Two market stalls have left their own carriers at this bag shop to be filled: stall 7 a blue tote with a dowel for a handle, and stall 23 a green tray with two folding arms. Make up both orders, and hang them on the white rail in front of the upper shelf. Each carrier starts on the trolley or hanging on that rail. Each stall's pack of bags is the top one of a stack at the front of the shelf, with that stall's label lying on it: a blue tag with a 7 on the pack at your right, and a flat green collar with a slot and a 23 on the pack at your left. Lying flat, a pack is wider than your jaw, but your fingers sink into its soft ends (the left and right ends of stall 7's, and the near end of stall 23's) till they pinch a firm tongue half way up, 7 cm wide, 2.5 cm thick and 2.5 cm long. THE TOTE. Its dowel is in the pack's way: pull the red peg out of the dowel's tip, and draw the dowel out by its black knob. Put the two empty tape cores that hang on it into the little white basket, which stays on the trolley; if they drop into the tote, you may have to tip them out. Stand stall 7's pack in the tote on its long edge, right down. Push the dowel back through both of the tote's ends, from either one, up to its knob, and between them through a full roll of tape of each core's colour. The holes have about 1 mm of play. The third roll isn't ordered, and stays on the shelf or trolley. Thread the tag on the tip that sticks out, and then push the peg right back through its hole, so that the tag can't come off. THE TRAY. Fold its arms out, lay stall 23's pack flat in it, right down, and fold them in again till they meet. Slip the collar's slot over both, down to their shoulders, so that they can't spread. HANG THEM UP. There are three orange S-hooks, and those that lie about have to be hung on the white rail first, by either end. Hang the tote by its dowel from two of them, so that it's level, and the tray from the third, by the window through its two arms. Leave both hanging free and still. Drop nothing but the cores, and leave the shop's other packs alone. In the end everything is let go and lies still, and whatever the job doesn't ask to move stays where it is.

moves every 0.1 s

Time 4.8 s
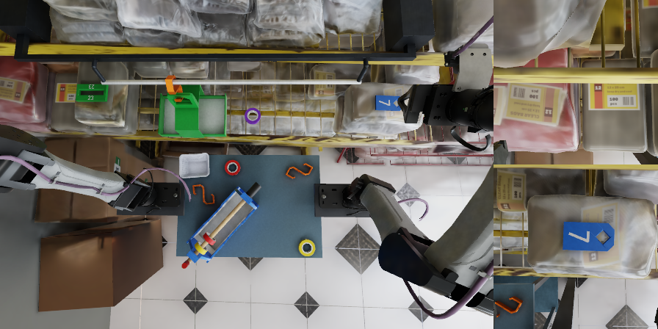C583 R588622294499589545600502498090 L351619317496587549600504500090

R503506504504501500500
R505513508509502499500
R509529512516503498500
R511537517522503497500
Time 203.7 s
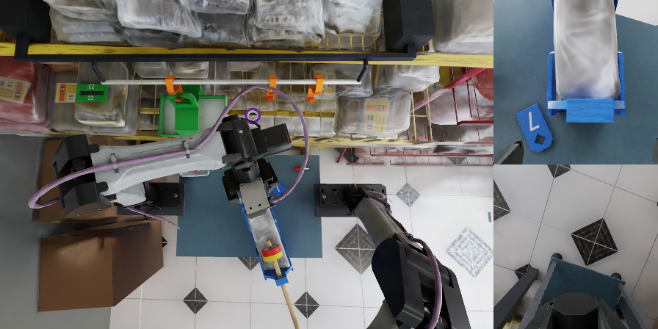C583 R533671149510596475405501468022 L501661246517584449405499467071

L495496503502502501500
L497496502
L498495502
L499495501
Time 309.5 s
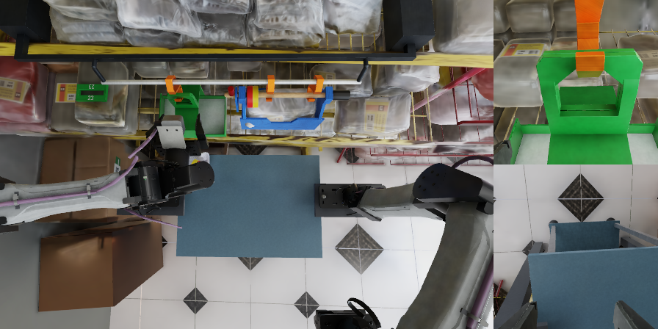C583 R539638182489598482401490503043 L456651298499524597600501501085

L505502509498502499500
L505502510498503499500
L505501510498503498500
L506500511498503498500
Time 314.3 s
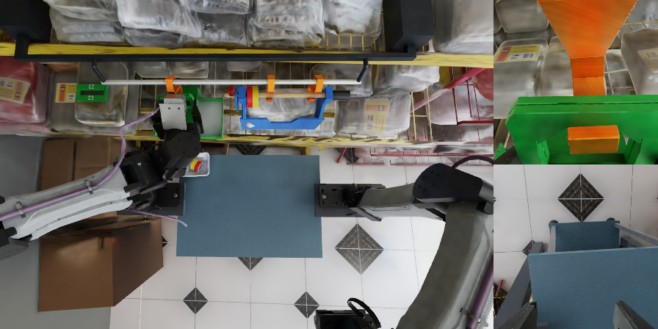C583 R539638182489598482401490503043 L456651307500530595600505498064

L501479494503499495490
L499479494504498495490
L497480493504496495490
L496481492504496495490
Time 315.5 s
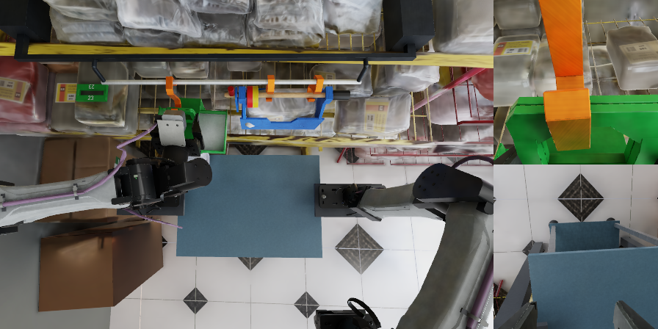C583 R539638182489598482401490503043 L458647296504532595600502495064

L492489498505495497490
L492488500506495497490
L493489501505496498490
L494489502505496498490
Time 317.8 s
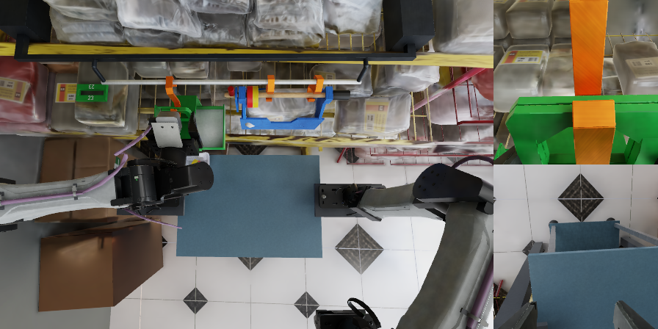C583 R539638182489598482401490503043 L457643296501526596600500499064

L500506504
L500507504
L501507504
L502508504
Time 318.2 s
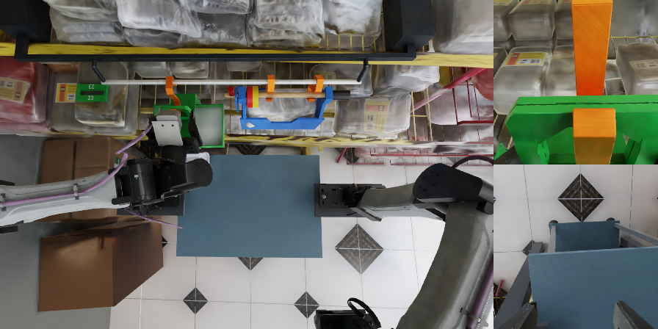C583 R539638182489598482401490503043 L456644298499525597600501501064

L503508504498502499490
L503508504498503499490
L504508505498503498490
L504508505498503498490
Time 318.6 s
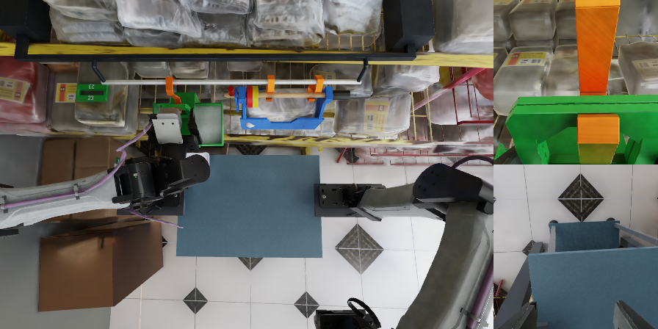C583 R539638182489598482401490503043 L455645299499525597600501501064

L505508505498503498490
L506507504498503498490
L506507505498503497490
L506507505498503497490
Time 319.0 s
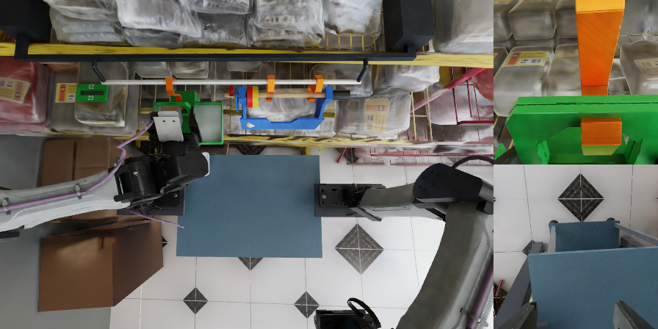C583 R539638182489598482401490503043 L455646301498526597600502501064

L506507505498503497490
L506506505498503497490
L507506506499503497490
L507506507499503497490
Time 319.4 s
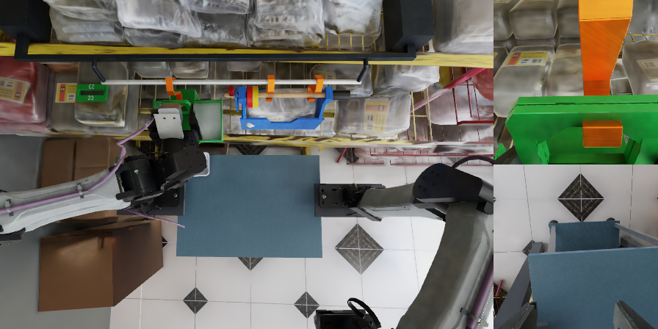C583 R539638182489598482401490503043 L455647302498526597600502502064

L507506507499504497490
L508505507498504497490
L508504507498504497490
L508503507499504496490
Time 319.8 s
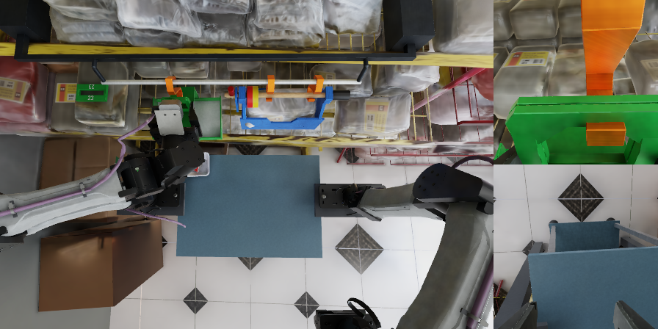C583 R539638182489598482401490503043 L455648304497526596600503503064

L509502507499505496490
L508500506499505496490
L509498505499505496490
L509496503499504496490
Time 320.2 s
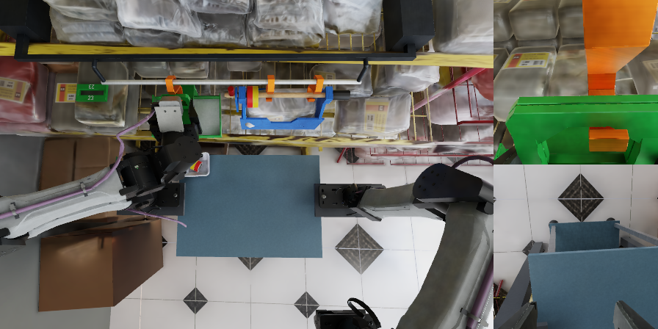C583 R539638182489598482401490503043 L454648306497527596600504502064

L509494502499504495490
L509494501499504495490
L509494501500504495490
L509494502500504494490
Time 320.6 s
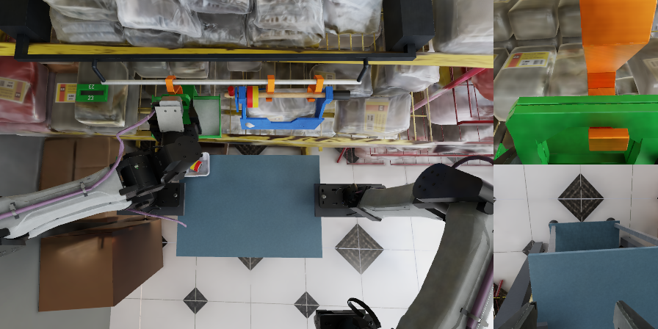C583 R539638182489598482401490503043 L454648306497527596600505502064

L509494502500504494490
L510494502500504494490
L509494501500504494490
L509493501500503494490
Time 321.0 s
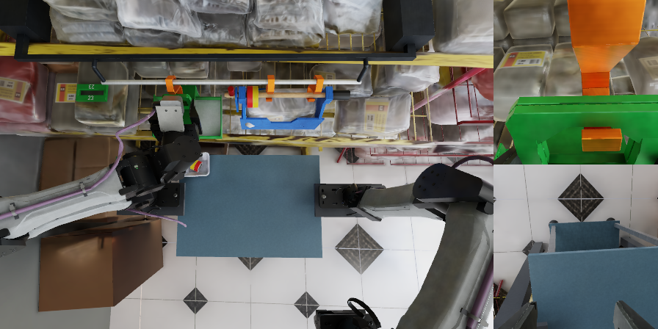C583 R539638182489598482401490503043 L455648306499528596600504500064

L507493501501502495490
L505495501501501496490
L502498501
hold
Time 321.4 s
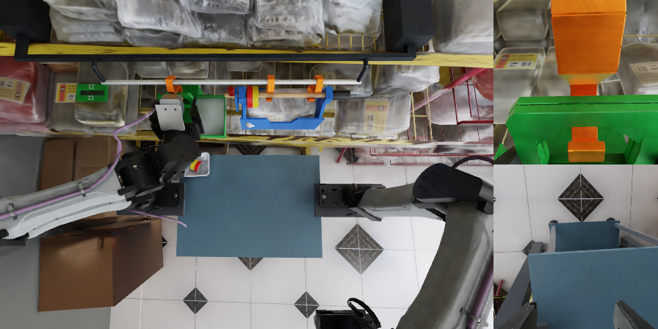C583 R539638182489598482401490503043 L457646306501527596600499499064

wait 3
L499500499
L499499499
L499498499
L499498498
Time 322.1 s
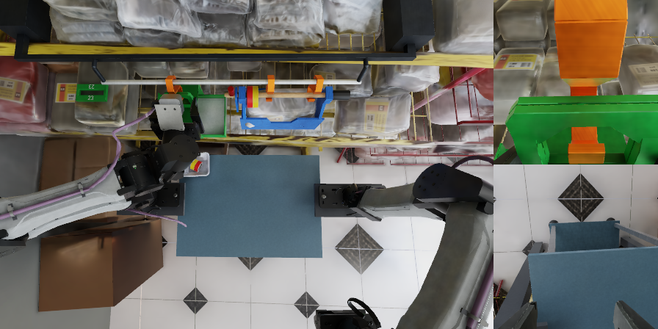C583 R539638182489598482401490503043 L457646306502527596600499499064

L499498497
L499497496
L498497496
L499497496
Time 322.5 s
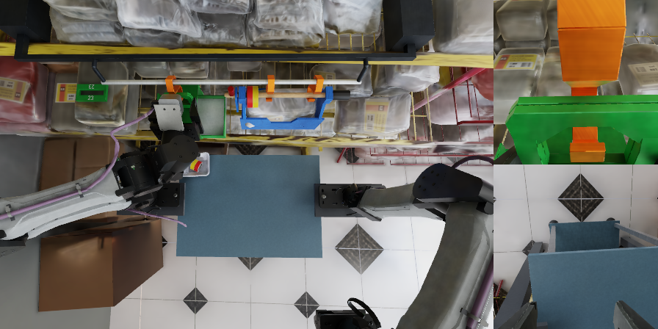C583 R539638182489598482401490503043 L457645306502527596600499498064

L498498495
L497498495
L497498494
L496497494
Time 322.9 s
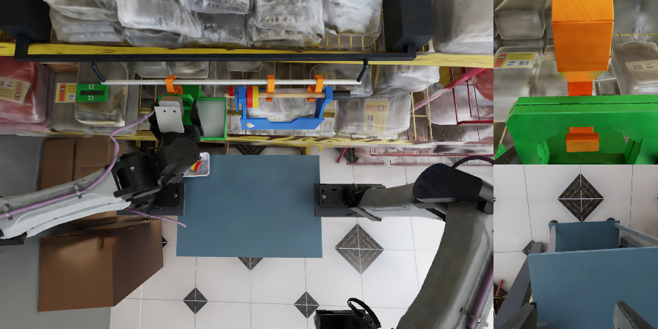C583 R539638182489598482401490503043 L457645304503528596600499497064

L496497494
L495497494501497502490
L495498494501497502490
L495498494501497502490
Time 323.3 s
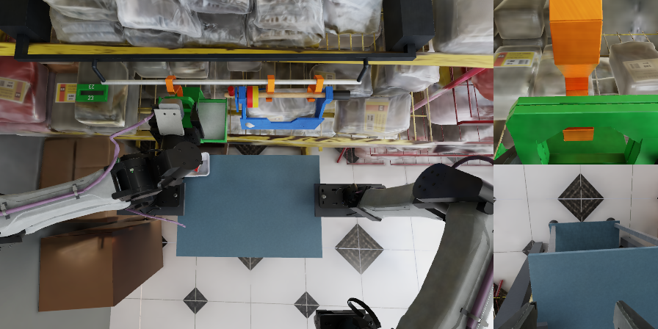C583 R539638182489598482401490503043 L458645303504528596600498497064

L494499495501497502490
L494499495501497502490
L494499495501497502490
L495498494501497502490
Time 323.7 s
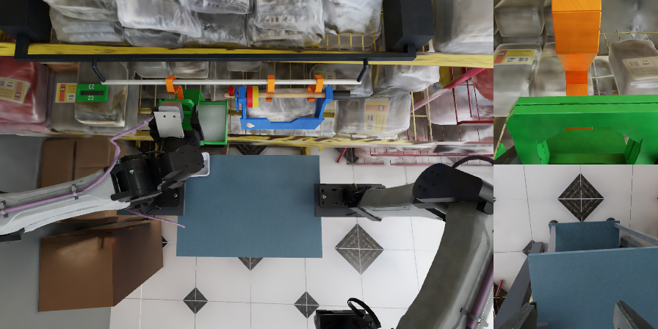C583 R539638182489598482401490503043 L458645301504529596600498497064

L495498496501497502490
L494498498502497503490
L493500499502497503490
L494500499502497504490
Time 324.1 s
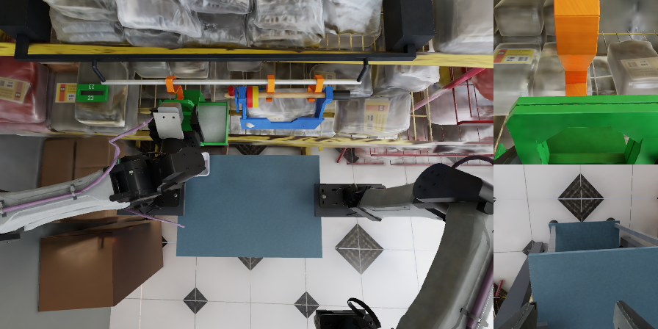C583 R539638182489598482401490503043 L458644301504528596600497497064

L494500499502497504490
L495500499501498503490
L496500499
L498500500
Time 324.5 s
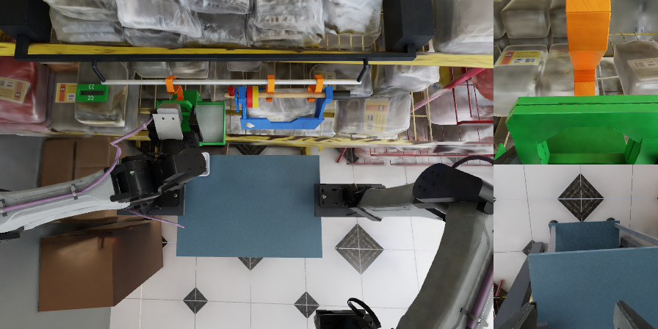C583 R539638182489598482401490503043 L456644301501528596600500499064

hold
hold
hold
L500499497
L501499495
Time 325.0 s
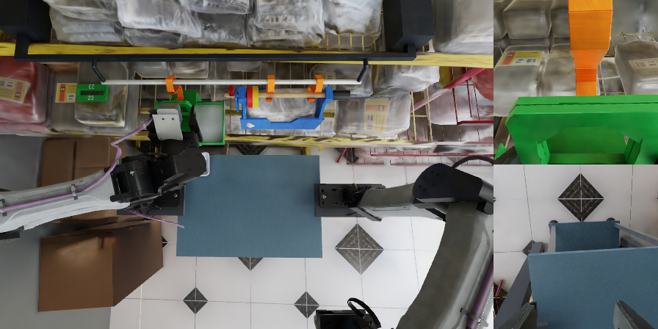C583 R539638182489598482401490503043 L456644300501527596600500499064

L501499493
L500499493
L499500493
L498501493
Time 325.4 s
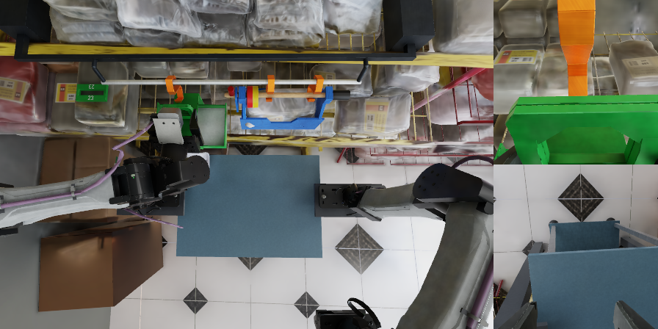C583 R539638182489598482401490503043 L458644298503527596600499497064

L496501491500497501490
L494502490500497500490
L492502488500496499490
L488502487500495499490
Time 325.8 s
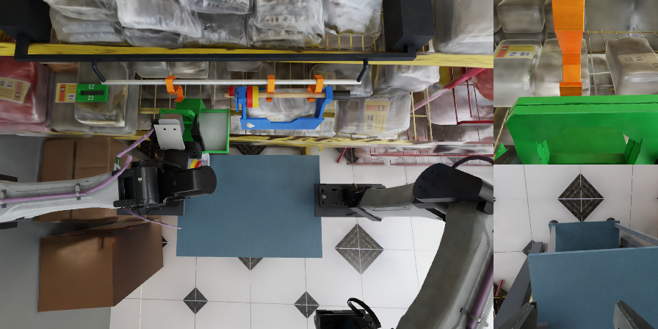C583 R539638182489598482401490503043 L459644294503529596600496498064

L489500486501495499490
L489499486502495500490
L489498486502496502490
L489497486503498504490
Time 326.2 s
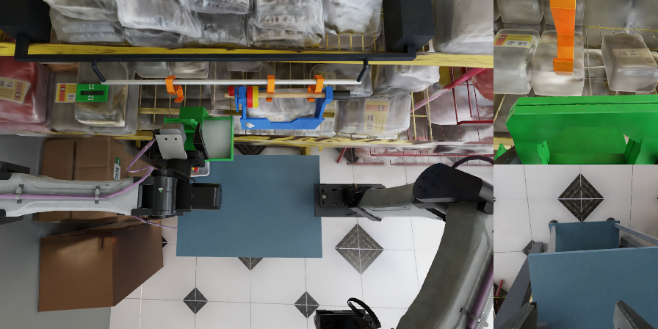C583 R539638182489598482401490503043 L461644289503530595600492499064

L492495483503502507490
L495495481503505509490
L502493478504515515490
L506493476504522519490
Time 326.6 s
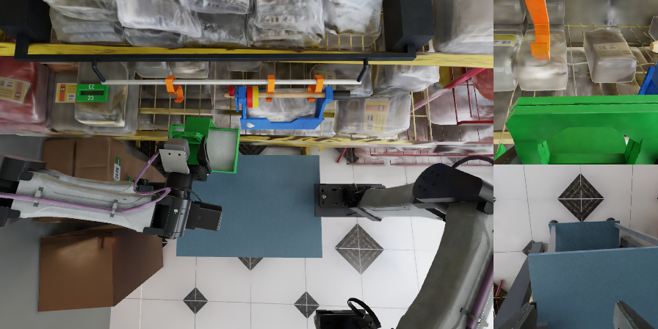C583 R539638182489598482401490503043 L465643280515529595599493487064

L515491474505528516490
L523489474505531511490
L528489476507529506490
L531489479509527504490
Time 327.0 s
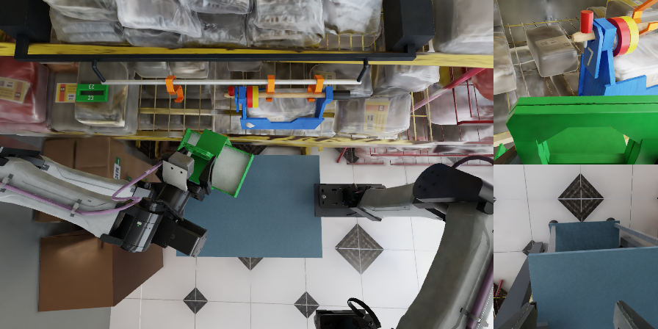C583 R539638182489598482401490503043 L473639271544529585590491457064

L534494483511522505490
L536496486510519504490
L539502483507521503490
L542508479502524501490
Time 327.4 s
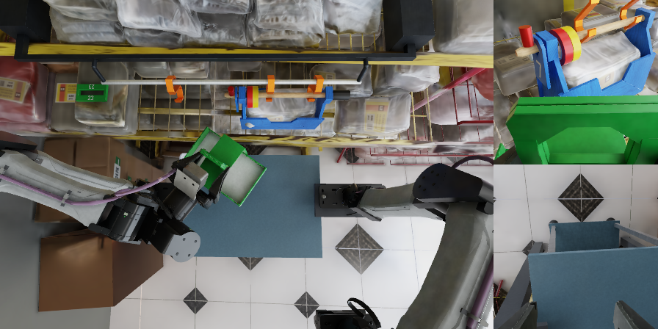C583 R539638182489598482401490503043 L481638266560523577580495440064

L551511463499537500490
L560511447498549498490
L557518445499552499490
L550522448500551499490
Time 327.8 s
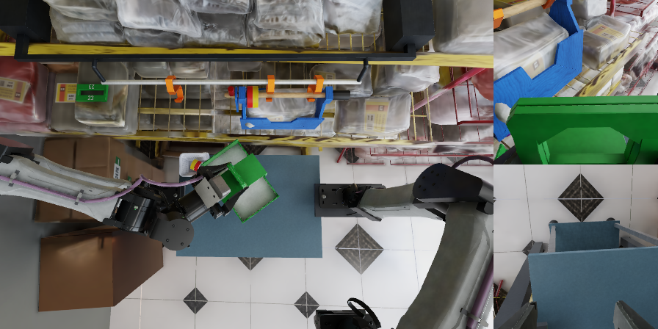C583 R539638182489598482401490503043 L494646257581528551554497416064

L542521453501549497490
L536516454501549494490
L530513459499549492490
L524511463498549492490
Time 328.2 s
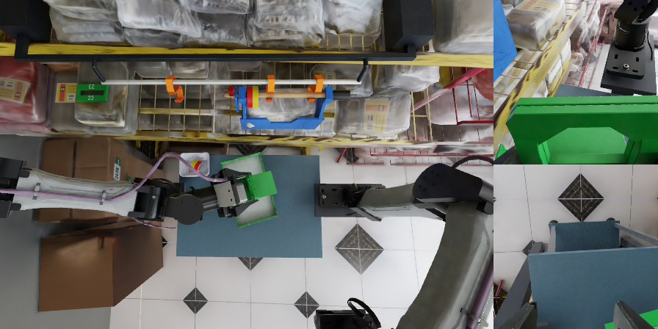C583 R539638182489598482401490503043 L502659252591535521522499403064

L518503459498552489490
L513494451498555487490
L512485445498560484490
L510480443499563482490
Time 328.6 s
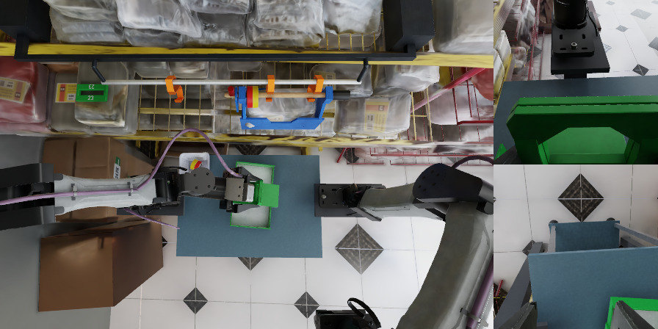C583 R539638182489598482401490503043 L506668247591539483485493401064

L513481454500557483490
L516480463502551483490
L513485470502543482490
L507494474501537484490
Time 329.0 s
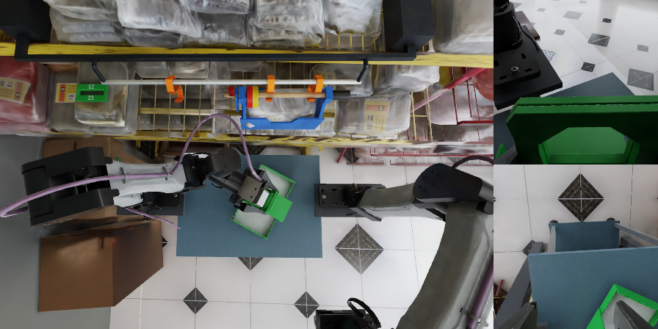C583 R539638182489598482401490503043 L514669241581534452450495413064

L496509476499528488490
L491516479497522491490
L490510482497516491490
L489507485496513493490
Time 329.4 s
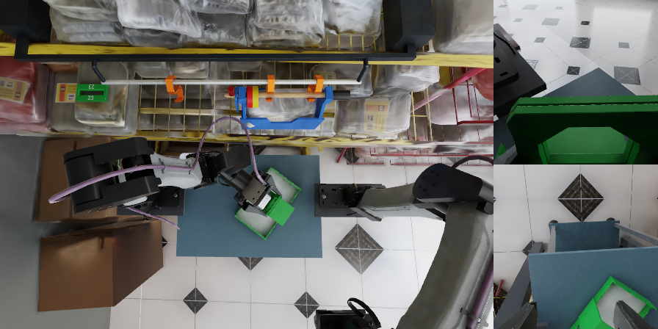C583 R539638182489598482401490503043 L515675239576531442439500420064

L487504486495511496490
L486503487495510498490
L485502487496509499490
L485502488496509499490
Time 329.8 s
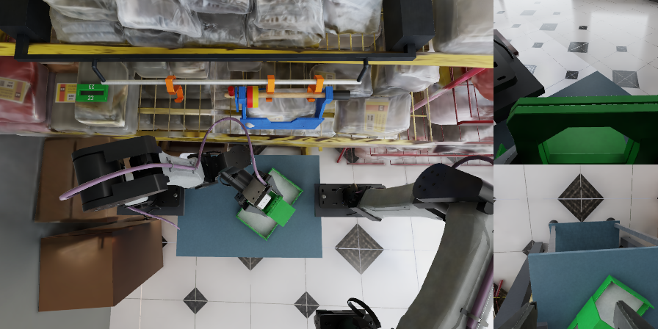C583 R539638182489598482401490503043 L516675239575529441438500421064

L485502488496509499490
L485502488496509499490
L485502488496509499490
L487502488496508500490
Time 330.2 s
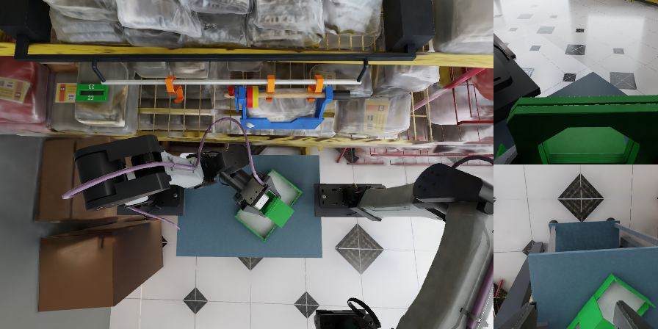C583 R539638182489598482401490503043 L514675238574527439436500423064

L490501490497507500490
L493500492497505501490
L496500494498503501490
L497500497
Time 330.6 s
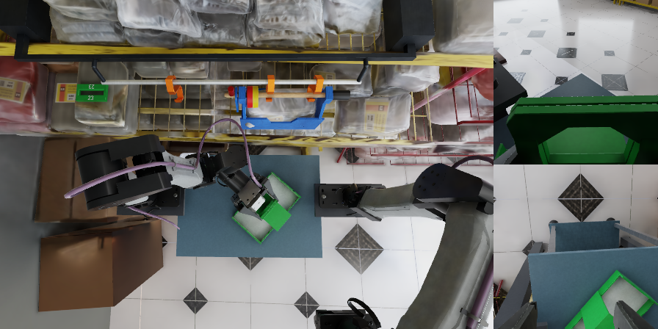C583 R539638182489598482401490503043 L512675236572526435433500426064

L499501498
hold
hold
hold
L500501500499500501523
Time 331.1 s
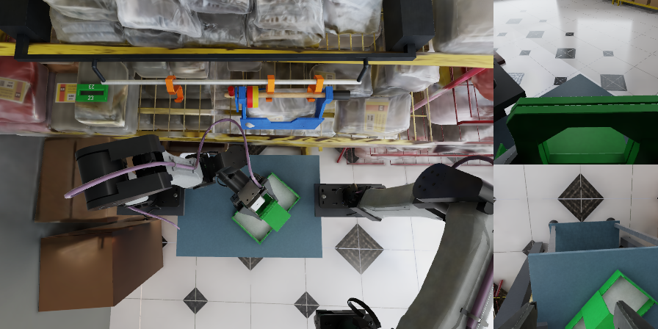C583 R539638182489598482401490503043 L512675236571526435433500426064

L500501500499500501523
L500501500499500501521
L501501502
L502501503
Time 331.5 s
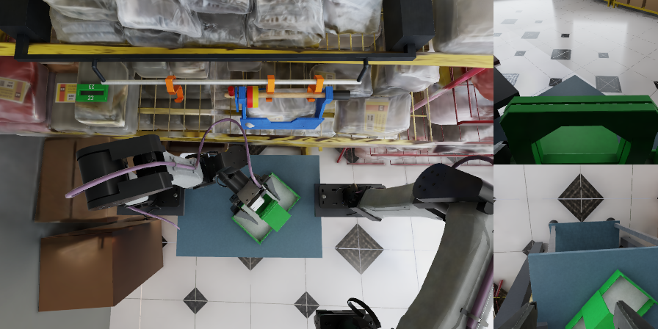C583 R539638182489598482401490503043 L511675235570525433431497427085

L502501503
L502501502
L502501502
L502501502
L502501502
L501500502
hold
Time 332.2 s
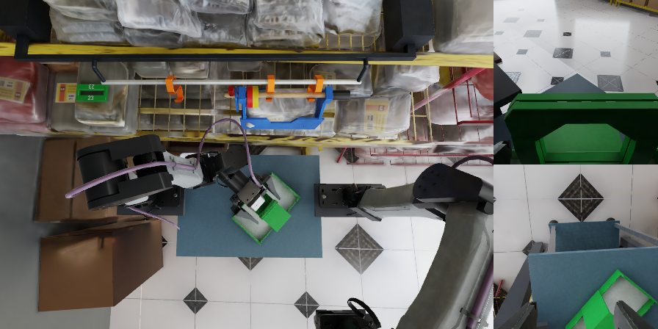C583 R539638182489598482401490503043 L512676236571526434432497426085

hold
hold
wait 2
L495493501499500503500
L489487503498500506500
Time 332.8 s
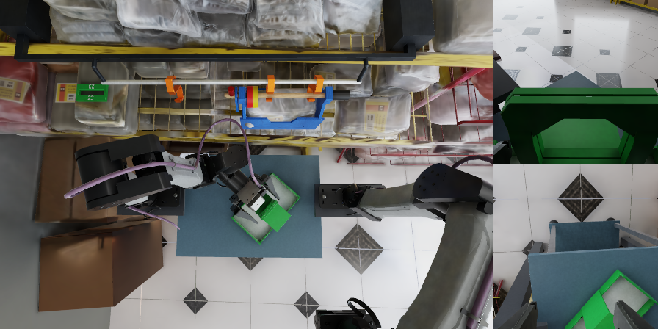C583 R539638182489598482401490503043 L511676236570527434432496426085

L488470507499500503500
L488458511500500499500
L490464508499500501500
L490474505497499505500
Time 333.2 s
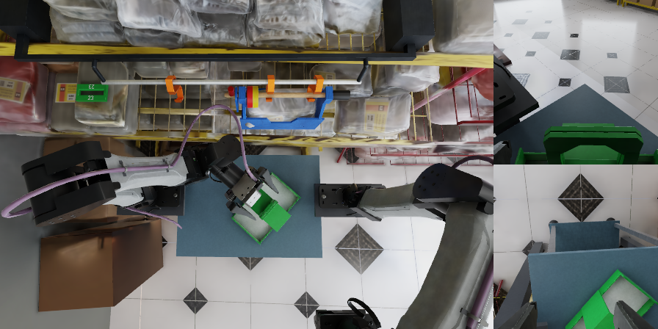C583 R539638182489598482401490503043 L509663240573527437435500424085

L488502503493490522500
L485523505490480537500
L485530506495467547500
L485530507501458552500
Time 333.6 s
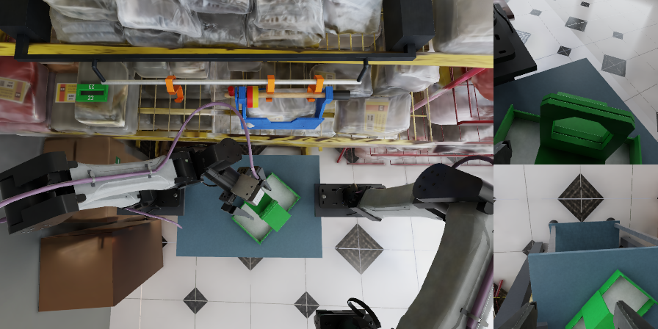C583 R539638182489598482401490503043 L506666240572547448452479415085

L490519504514457544500
L493512507524457536500
L488513505537463528500
L482513507545467523500
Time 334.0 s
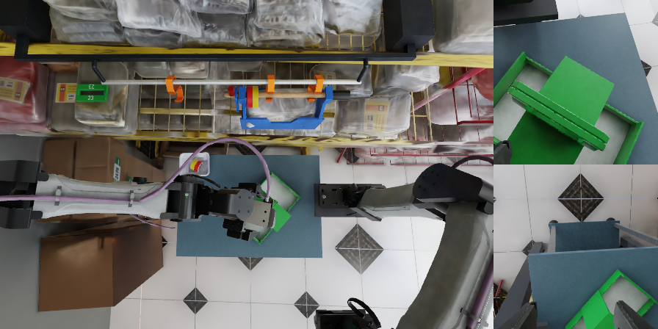C583 R539638182489598482401490503043 L505667232562576483483492402085

L477517500552480517500
L474518495556490514500
L475519495557501511500
L480517495557509509500
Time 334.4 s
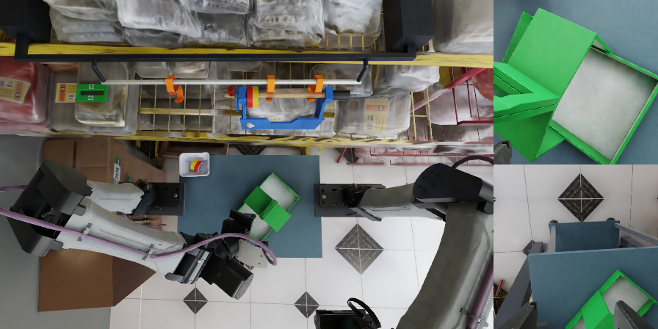C583 R539638182489598482401490503043 L498676222550583525477540411085

L490513503553513507500
L498508506550515505500
L503501509540513503500
L505496508532511502500
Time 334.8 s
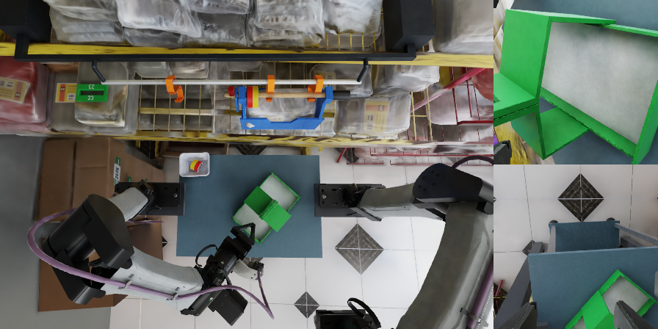C583 R539638182489598482401490503043 L497682220550570550460570441085

L504492509521507500500
L503490508514504499500
L501491507509502498500
L500493506507501499500
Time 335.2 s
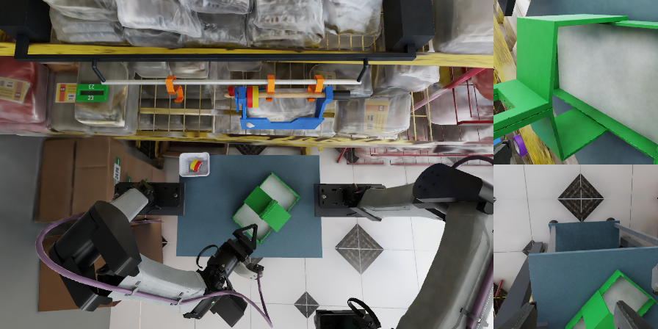C583 R539638182489598482401490503043 L498681221553565555458576450085

L499494505506500499500
L499495505505500499500
L499496504504500499500
L500498503
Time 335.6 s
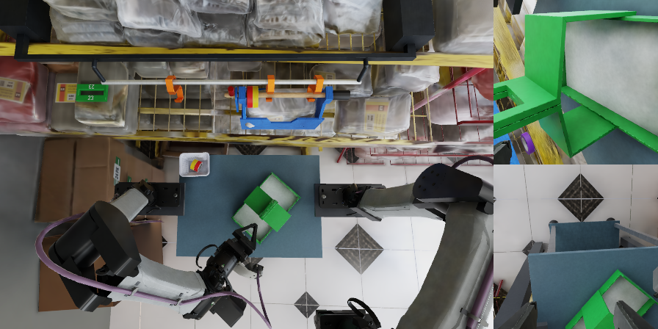C583 R539638182489598482401490503043 L498680222554563557458578453085

L500499501
hold
hold
hold
